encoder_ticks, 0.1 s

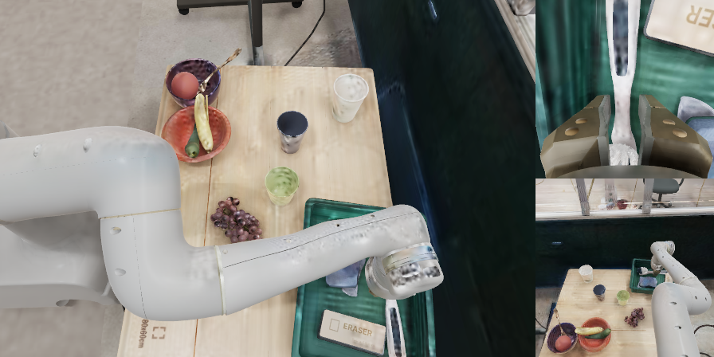R joints 1 80 25 19 -25 72 -76, 819 -254 27, 20 -1 -98, -98 5 -20, 32. Camera 556 -406 853, 2 45 -89, 100 -4 0
2058,2958,2335,2266,1759,2873,1185,32

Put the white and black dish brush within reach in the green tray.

2048,2916,2343,2303,1754,2881,1194,33
